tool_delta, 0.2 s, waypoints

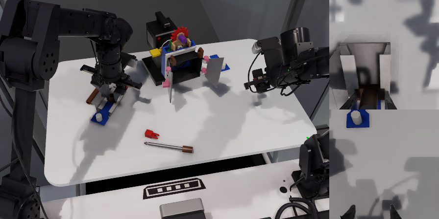R 267 626 638, -18 78 59, 95 -2 31, 29. L -150 672 627, -8 100 3, 93 9 -37, 30. Camera 698, 0 76 65, 100 0 0

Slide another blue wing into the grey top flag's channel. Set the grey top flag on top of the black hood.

R524504521504501498501 L500500498499510500501
